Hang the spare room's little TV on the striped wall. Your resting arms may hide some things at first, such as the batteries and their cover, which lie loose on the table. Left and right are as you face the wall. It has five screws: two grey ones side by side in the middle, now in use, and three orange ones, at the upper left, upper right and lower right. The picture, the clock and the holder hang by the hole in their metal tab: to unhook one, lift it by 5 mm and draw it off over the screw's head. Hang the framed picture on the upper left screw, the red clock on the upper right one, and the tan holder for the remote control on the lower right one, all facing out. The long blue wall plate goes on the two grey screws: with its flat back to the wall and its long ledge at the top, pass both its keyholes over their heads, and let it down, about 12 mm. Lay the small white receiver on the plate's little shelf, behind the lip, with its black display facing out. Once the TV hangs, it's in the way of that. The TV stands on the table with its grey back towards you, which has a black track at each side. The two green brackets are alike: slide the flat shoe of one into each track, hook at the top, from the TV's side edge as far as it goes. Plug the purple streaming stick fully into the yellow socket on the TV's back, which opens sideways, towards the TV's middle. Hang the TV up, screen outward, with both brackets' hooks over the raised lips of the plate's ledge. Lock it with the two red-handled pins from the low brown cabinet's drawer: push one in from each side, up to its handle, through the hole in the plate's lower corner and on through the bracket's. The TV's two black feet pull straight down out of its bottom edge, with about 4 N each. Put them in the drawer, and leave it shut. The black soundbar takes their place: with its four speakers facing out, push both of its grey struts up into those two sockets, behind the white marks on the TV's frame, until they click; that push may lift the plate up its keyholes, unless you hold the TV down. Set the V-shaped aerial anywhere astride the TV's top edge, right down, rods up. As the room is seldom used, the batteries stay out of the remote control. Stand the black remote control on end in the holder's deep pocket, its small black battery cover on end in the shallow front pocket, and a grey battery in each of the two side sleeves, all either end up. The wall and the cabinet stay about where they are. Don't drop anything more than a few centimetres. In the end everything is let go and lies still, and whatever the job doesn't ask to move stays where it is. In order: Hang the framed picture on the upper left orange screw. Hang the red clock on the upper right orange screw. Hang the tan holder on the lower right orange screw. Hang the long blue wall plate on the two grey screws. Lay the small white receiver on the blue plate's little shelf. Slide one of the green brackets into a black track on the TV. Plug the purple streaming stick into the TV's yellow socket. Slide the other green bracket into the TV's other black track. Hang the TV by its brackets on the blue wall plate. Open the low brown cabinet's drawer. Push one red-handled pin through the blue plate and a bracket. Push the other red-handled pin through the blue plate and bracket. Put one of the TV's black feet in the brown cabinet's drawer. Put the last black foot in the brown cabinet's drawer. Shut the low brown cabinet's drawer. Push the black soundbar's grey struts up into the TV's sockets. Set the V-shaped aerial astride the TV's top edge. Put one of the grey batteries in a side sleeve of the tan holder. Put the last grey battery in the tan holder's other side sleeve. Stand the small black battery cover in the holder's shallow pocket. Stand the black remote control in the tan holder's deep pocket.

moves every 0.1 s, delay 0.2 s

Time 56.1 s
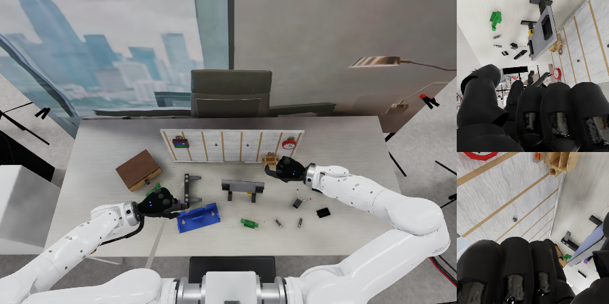C563 R548755360473593526579537451059e616671283 L456740315559578481567465565021e374676243

R501484487490509513500 L501497510510514506500
R502485487490509512500 L501496511510514506500
R502487487490509512500 L500496510509514506500
R501487488490509513500 L501495511509514506500
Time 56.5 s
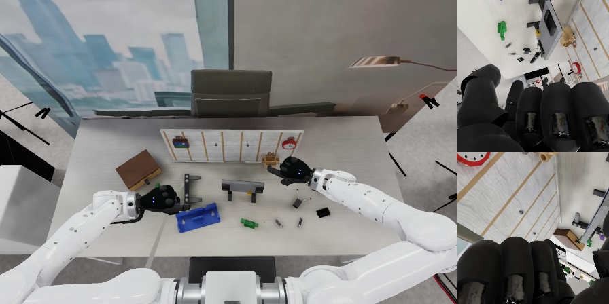C563 R549749354459590516564541435059e621672273 L456741318546587481583466544021e374682248

R501489487490509513500 L501496511510514506500
R501491487490509513500e509516471 L502495510510515506500
R501492487490509513500 L502496510509515506500
R502494487489509513500 L502495511509514505500
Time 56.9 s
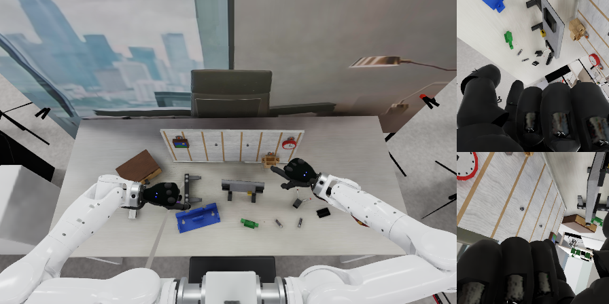C563 R549745350447584510550540423059e624675265 L456740320534592483592470523021e375687254

R502495486489509513500 L502495510509514505500
R501495487490509513500 L502495510510514506500
R501495487490509513500 L503496510510515506500
R501495486490509512500 L503498509509515506500
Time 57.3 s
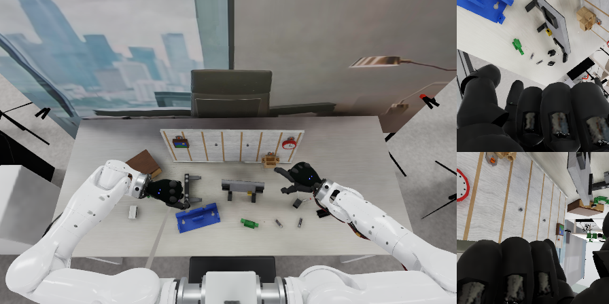C563 R550742344432573505530533411059e627683252 L455740324520597491598479496021e378692263

R501494487490509513500 L503500508508515505500
R501493488490509513500 L502504507508515504500
R501495488490508512500 L501508507508516504500
R501495490493507510500 L501513506508517503500e507485521
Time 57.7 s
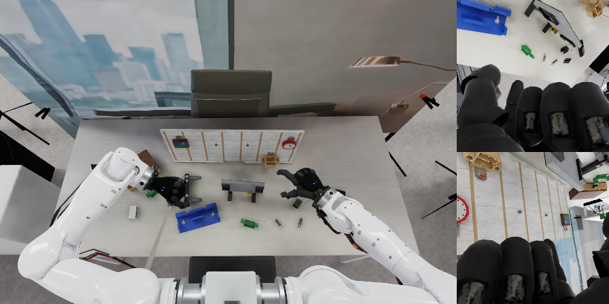C563 R551741339421561503513522403059e626689241 L456741327511599500595490472021e381693272

R501497492494506507500 L501516506508517502500e507475521
R500498495497503504500e499499493 L498521505508516503500
R500499498e501496500 L497524504507517503500
L498529503506517501500e513482523
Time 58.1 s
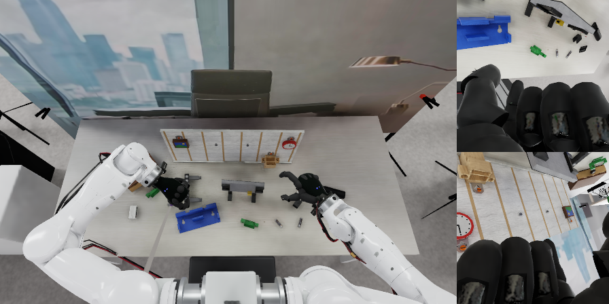C563 R551739336415552505503515401059e625693234 L456748329509599510586497449021e384688280

L497533503506517501500
L496536502504516500500
L498537500503516499500e518498523
L497528500502511500500
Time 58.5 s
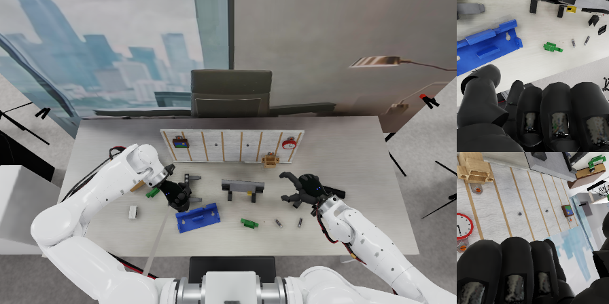C563 R551740336415552505504515401059e625692234 L455759330512598516573502431021e388684287

L498527500502510499500
L498533500502513497500
L498532498501511498500e518506517
L497532499501511499500
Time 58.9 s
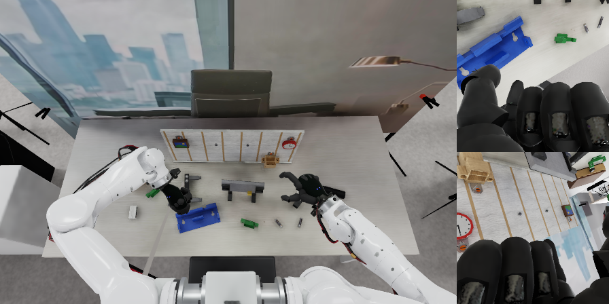C563 R551740336415552505504515401059e625692234 L455773331520596518556504418021e395685295

L498535500502513498500
L498532498502511499500
L498529497501510499500
L499525499501509498500e520506513
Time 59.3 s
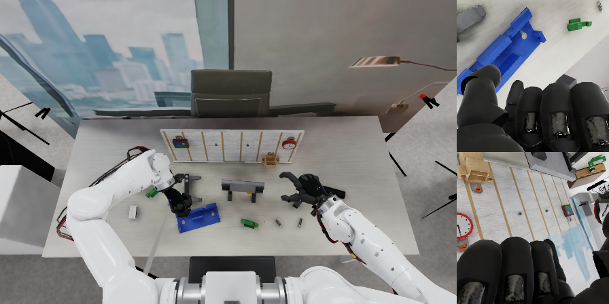C563 R551740336415552505504515401059e625692234 L454786331525595517542505409021e402689301

L498523499501508499500e520504513
L496518500501507501500
L498512500501504500500
L500510499501503500500
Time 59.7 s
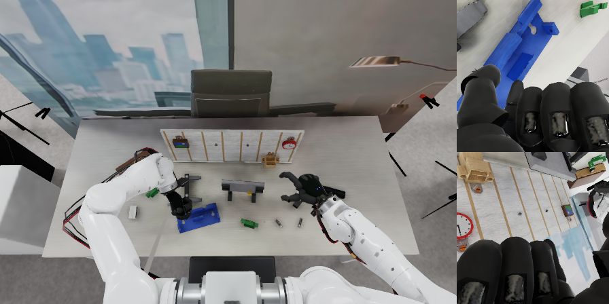C563 R551740336415552505504515401059e625692234 L454794331529594516531506405021e409692305

L499510499501503500500e513498508
L500509499500504499500e515497509
L496508500500504501500
L498508501501503500500
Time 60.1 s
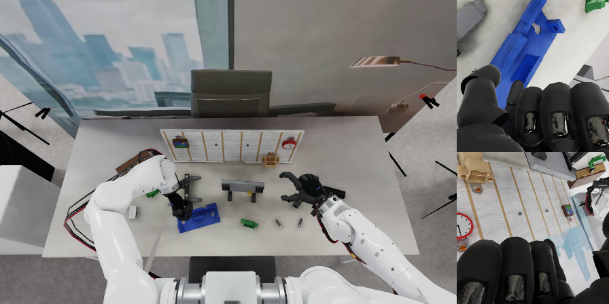C563 R551740336415552505504515401059e625692234 L454798330531594515527507404021e412693307

L499508499501503500500
L499507499e512498506
L500504499e510497505
L496501500
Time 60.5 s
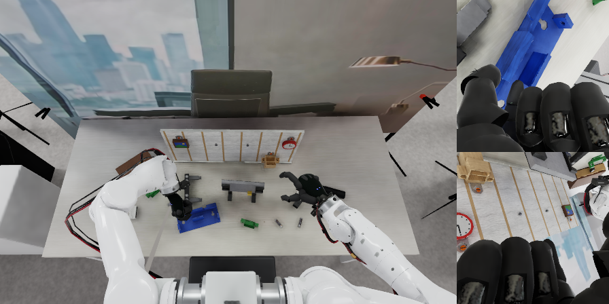C563 R551740336415552505504515401059e625692234 L454800330532593515524507403021e415694308

hold
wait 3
L504503501
L507506502
L509506501
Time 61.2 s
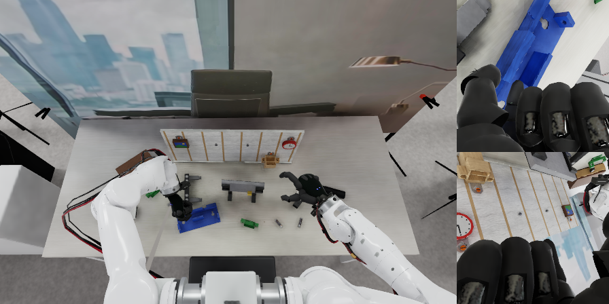C563 R551740336415552505504515401059e625692234 L454801330531594515524508403021e418693310

L507504501
L507503502e514500505
L508503502e515500506
L504503502
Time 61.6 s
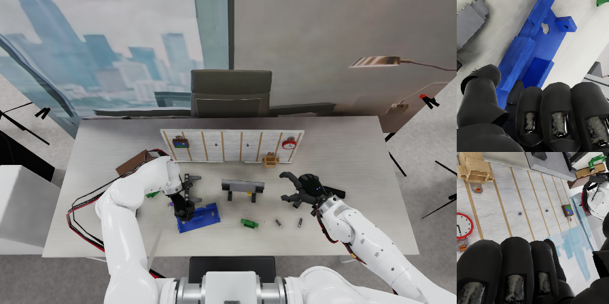C563 R551740336415552505504515401059e625692234 L457803331532593515525507403021e420695311

L506503502
L505503501
L503502500
Le506500502
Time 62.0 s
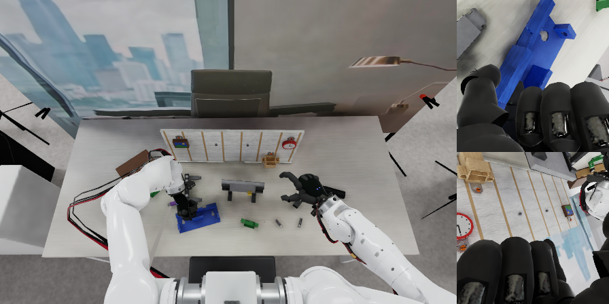C563 R551740336415552505504515401059e625692234 L458804332531594515524508403021e424695312

L502500500e506500502
hold
hold
hold
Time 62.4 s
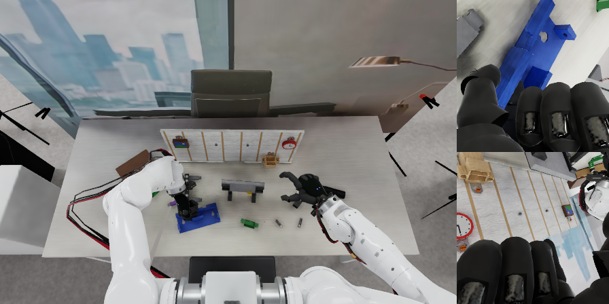C563 R551740336415552505504515401059e625692234 L459804332531594515523508403021e425695312

L501500500499500499480
L500500500499500500480
L500501499500500500494
L500500499500500500494
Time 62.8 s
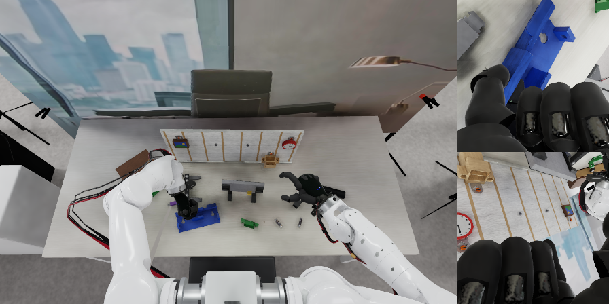C563 R551740336415552505504515401059e625692234 L459804332532594515524507403010e425695312

L500500499499500500494
hold
hold
hold
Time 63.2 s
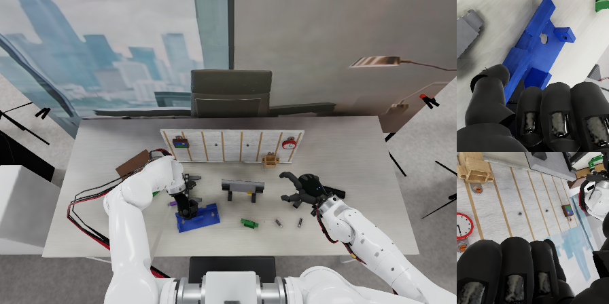C563 R551740336415552505504515401059e625692234 L459804332531594514524507403010e425695312

hold
L500487500
L500475500
L502460504504500501494
L504451504507501501494
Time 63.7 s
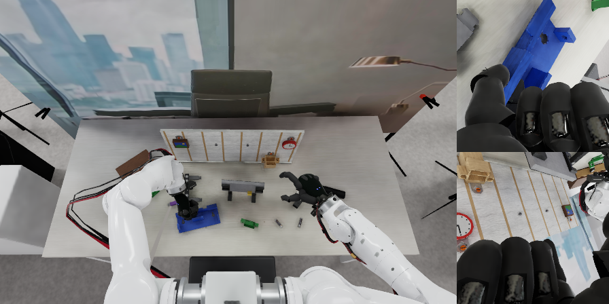C563 R551740336415552505504515401059e625692234 L459801331532594514523506403010e424692312

L511446505513502500494
L514447506518502501494e489433487
L517446505519502501494e491436483
L515446505519503502494
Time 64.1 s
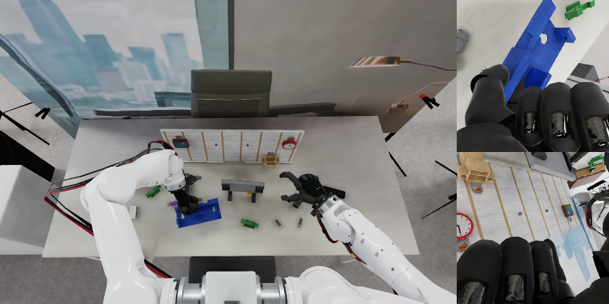C563 R551740336415552505504515401059e625692234 L463784333531591526522520405010e418672310

L517447505519503502494
L518449505519503502494
L519453508519503501494
L518457510519503501494e493473478
